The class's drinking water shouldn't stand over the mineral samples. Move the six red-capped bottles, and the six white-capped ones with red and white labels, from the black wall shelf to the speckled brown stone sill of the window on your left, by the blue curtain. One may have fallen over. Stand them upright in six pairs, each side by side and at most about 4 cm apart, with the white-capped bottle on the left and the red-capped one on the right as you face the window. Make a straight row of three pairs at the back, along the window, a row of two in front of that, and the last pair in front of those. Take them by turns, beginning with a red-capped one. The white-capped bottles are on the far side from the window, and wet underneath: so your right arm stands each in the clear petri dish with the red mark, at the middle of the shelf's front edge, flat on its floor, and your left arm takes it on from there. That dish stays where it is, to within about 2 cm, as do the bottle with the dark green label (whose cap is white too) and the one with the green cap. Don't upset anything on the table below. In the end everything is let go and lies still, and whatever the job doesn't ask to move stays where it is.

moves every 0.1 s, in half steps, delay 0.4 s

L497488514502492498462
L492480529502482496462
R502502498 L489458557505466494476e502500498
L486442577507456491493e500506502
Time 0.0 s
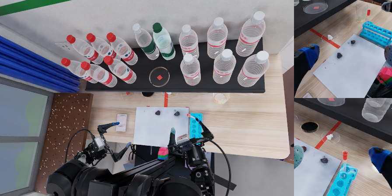C567 R482671266472530591593486533094e504633171 L419667257579526555556504417094e375628181

L489428589507452489500
L488418599511448489500
L487408607507456493500
L487406609502468496500
L489398609500478500500
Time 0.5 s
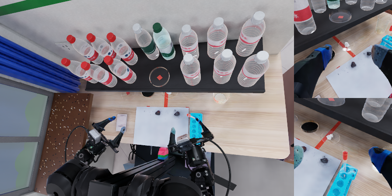C567 R482671266472530591593486533094e504633171 L416658270562521575576503436057e376630183

L491398605498484500500
L499394588496496502500
L504396572494506504500
L504416548496508504500
L501440530498506502500
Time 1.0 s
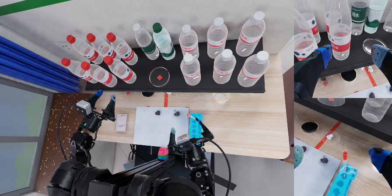C567 R482671266472530591593486533094e504633171 L413637297535520592593500465057e377647204

L501476514
L499490506
hold
hold
hold
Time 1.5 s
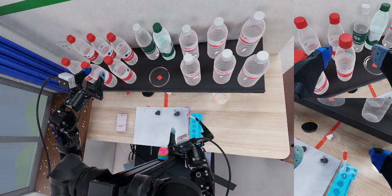C567 R482671266472530591593486533094e504633171 L414617310538525589592500460057e371644236

hold
R511492507500508502462 L503516516
R521484514500516502462 L508530529
R541466529502532504477 L516548549
R553452538502544506495 L523558562
R562438547504552506500 L523546554498500500492
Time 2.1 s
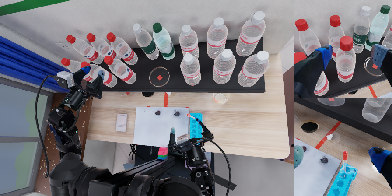C567 R482671266472530591593486533087e504633171 L414617311538525589592500461057e371644237

R569430554507556507500 L520526543498500500492
R563422561509544509500 L512506523500500498460
R554416566511532509500 L505502510500500498460
R534406575513498507500 L502498502502502500464
R513400581513466509500 L502498500502502500470
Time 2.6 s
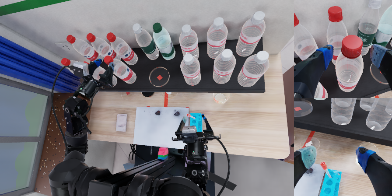C567 R494663274503531595600490500057e498638173 L417628323537527589592500462052e375646240

R507394578510452501500 L500486500504500498470
R504398574508452501500 L502472500508500497470
R493404559508456499500 L502458502508500497490
R482412548506458498500 L502442502510500495490
R481434532504468498500 L502438502512500495490
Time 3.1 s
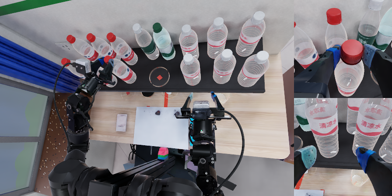C567 R501643291499528596600501500057e503651192 L418629325537527589592500461031e377646242

R488454521502480496500 L502440502512500497490
R493480511500490498500 L500456500506500499490
R501492506 L502466500504500500490
L502470502508500497490
L500470502510500497490
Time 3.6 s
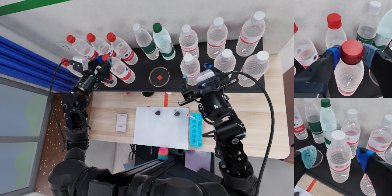C567 R496623303465524590593502536057e520647215 L419625325537529588592500461031e377645245

L498470502512500497490
L498472502512500497490
L498472504510500497490
L498478502508500497490
L500484500
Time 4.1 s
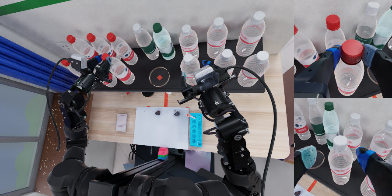C567 R496621303463524590592501538057e521645217 L419624324538532587592499461031e377643247

L500494500
hold
hold
hold
hold
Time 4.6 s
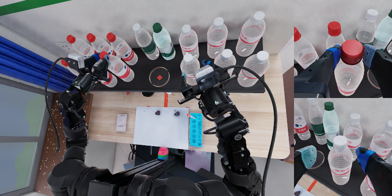C567 R496621304463524590592501538057e521645217 L419620325538528588592499461031e377643248

R497512510 L494500480500504500490
R494522523 L489500463500506500490
R487532539 L470502432500512502490
R482536550 L458504407498518502490
R482528544500498502492 L426504406498508502490
R485516533500500502492 L402504414
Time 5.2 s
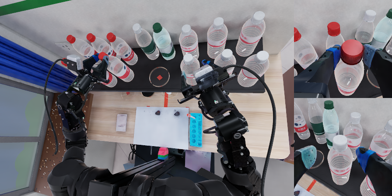C567 R496623305463525589592501538057e521645218 L418620323540527588591499459031e376643245

R492504519502500502460 L377508444498480502490
R495500506500500502460 L363508471496464502490
R500498502500500502465 L359506494496456498490
R500496502502500502471 L358508504496450496490
R502474502504502502471 L358508510498446498490
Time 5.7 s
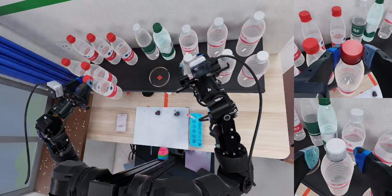C567 R493630314462525589592501539042e518647223 L401619302545526585588501453031e369645225

R500450502508502503471 L358508512498446496490
R490424503510498503490 L360506512498448496490
R480396506514496505490 L359502514498450498490
R447406514516488505490 L359500516500452500490
R421436519514482503490 L361502516500454500490
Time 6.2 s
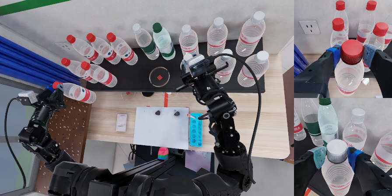C567 R492630315462527589592501539030e518647225 L366619301506527596600501494031e369645217

R392470523506478501490 L367522515498454498490
R380480528506478501490 L367536515498454500490
R382492528508478503490 L371552515498456500490
R390504527506480505490 L373558513498454500490
R417500521506486505490 L376550510498462500490
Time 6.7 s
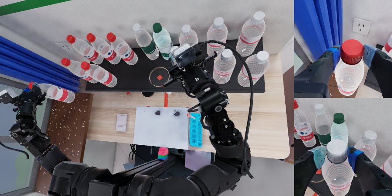C567 R481620317455528585588501547030e517643236 L330621305464527589593500537031e365641221

R439488515508490505490 L380540510496470500490
R469472511513496507490 L402526504498478502490
R486466505513498507490 L428520500498486502490
R496466502511500507490 L460524497498494502490
R496466502511500507490 L479526494
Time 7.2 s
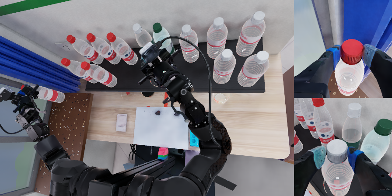C567 R457626323443532576580503560030e506644246 L299635309435528570573499568031e362636230

R496466502511500507490 L492514495
R496466502511500507490
R496472500510500505490 L500494502
R496482500506500503490 L498492500
R498492500 L498492500
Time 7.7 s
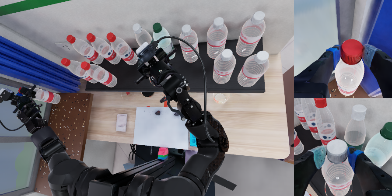C567 R454626324442531576580502560030e505644247 L286642309428527564567499574031e361631238

R500496500 L498492498
L496492498
L498494498
L498496498
hold
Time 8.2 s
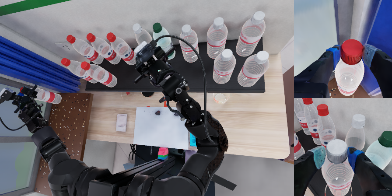C567 R454623324441526577580501560030e504644248 L287643310429528565567500574031e361631239

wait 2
R503504490 L500512498
R504508478 L500524498
R504526480 L500526498500500498526
R503542488 L504526502498500496526
R502544496 L514504495498500496521
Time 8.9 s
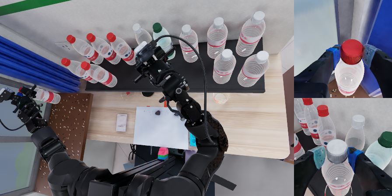C567 R454622324441525577580501560030e505644247 L286642309429527565567500574031e361630238

R500540498 L523502486493500493505
R498524498498498498527 L539490481492504495500
R500516498498498496527 L552482478492506495500
R507500491498498496521 L583488487494516495500
R514506481489500493500 L608500499493526493500
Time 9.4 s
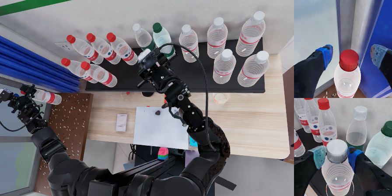C567 R454627321442524577580502560030e506647243 L286638309427522565567500574055e361631237

R528494474489502491500 L629516503491538491500
R538486471489502493500 L637516503491544493500
R566498472491508493500 L639512500492548495500
R588516475491514493500 L639514500491550493500
R610536473487520491500 L634518499489546493500
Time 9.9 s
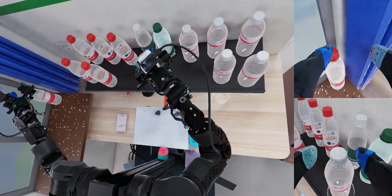C567 R455622319440520577579501561055e507646242 L305626307437521575577501564055e361636225

R624544470485526491500 L632518499490544495500
R632542467485532493500 L634518499490546495500
R630542465485536493500 L634520499490546495500
R630542467486542495500 L635522501490548495500
R630544467486544497500 L637526501488548495500
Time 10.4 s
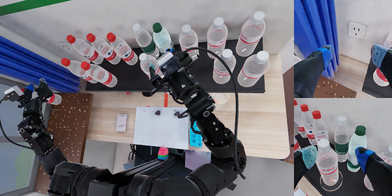C567 R475615312448518584585501552055e516645234 L340622309474521594596502526055e364640217

R618544468486540497500 L635524501488548497500
R608542471484538497500 L637518501490548499500
R578540477484528499500 L635520501492546499500
R555538483486518499500 L635520501492546499500
R527538490486510501500 L635522503490542499500
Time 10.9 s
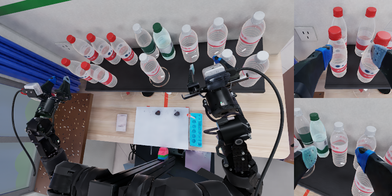C567 R506616304478518596598501522055e522645216 L375620309516522596599501484055e364640217

R512538495484504501500 L633522503490538501500
R504536498484500501500 L635522503492534501500e527512580
R504534498486500499500 L635518503492532501500e550530588
R504534498486500499500 L629516503492528499500
R502536498484500499500 L615514506492522499500
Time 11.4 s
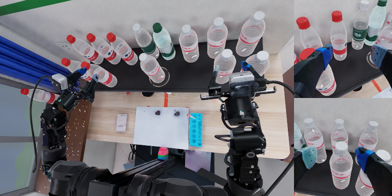C567 R520617300496518598600501504055e521646210 L410620310552524582584502446055e362635227

R502526500490500501500 L585518505490516501500
R502514500 L560518503490512501500
R500510500 L530520503492504501500
R500506500 L514520501492502503500
L506522499490500503500
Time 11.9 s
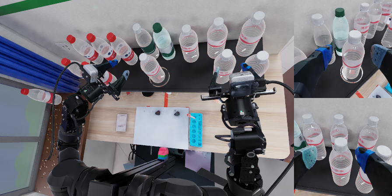C567 R521619300496521598600501503055e521646210 L441620311570523567568503427055e371639246

L506520499492500501500
L506520499492502503500
L506522499490502503500
L504514500492500501500
L504508498
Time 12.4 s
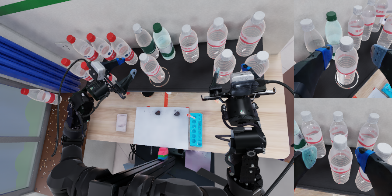C567 R521621300497523597600501503055e521646210 L445620311572523565567503425055e375639250

L502506498
hold
hold
L509514511
L518524523
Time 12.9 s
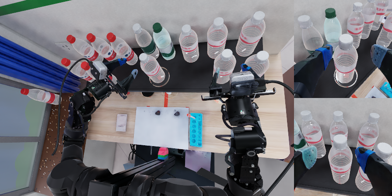C567 R521621300496523597600501503055e521646209 L446622311572525565567501425055e376640250

L529536538
L538540547
L537528539502500502493
L529514530502500502493
L515500517502500500460
L503496508502500500460
L500494502502500500464
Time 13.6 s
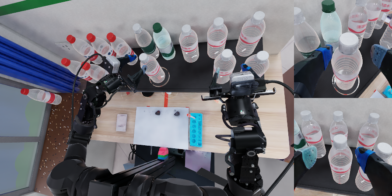C567 R521621300496523597600501503055e521646209 L453630319572527564567499425054e381642253

L500494502502502500467
L500482502504502498467
L500468500508500495467
L500454500507500493490
L502440500507500493490
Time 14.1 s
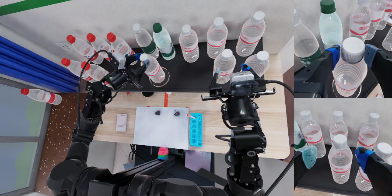C567 R521621300496523597600501503055e521646209 L455632321572527564567500426033e385642255

L500434504509500493490
L502432504511500493490
L500448504508500495490
L502460502506500498490
L500464504506500496490
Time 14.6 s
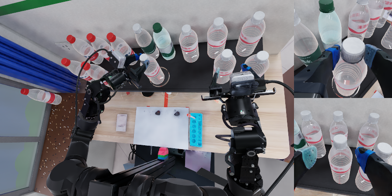C567 R521621300496523597600501503055e521646209 L455630321572530563566499425033e385641256

L500464504507500493490
L502466504509500493490
L502466504509500493490
L502466504509500493490
L500472504507498493490
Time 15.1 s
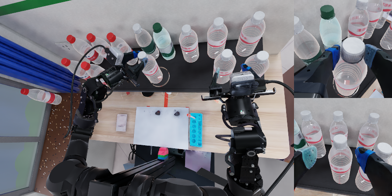C567 R521621300496523597600501503055e521646209 L455627321571533562566499425033e385639258

L500482502506500496490
L500490500
L500494500
hold
hold
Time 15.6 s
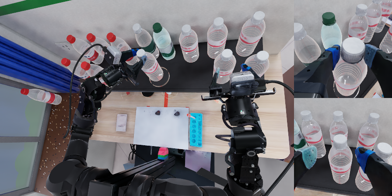C567 R521621300496523597600501503055e521646209 L455624321572529563566500425033e386639259

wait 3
L481500494500498500490
L463500485
L425506472498494502490
L400514462496492502490
L382512454496488502490
L373510450498486502490
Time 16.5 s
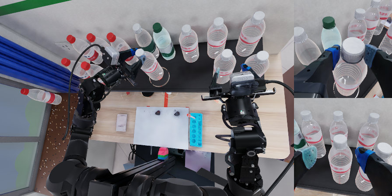C567 R521621300496523597600501503055e521646209 L454621320573526564566500425033e383639257

L367508449498480502490
L367512451496474504490
L368512453496470504490e486506383
L366512455496466502490e524542400
L355514468496454498490
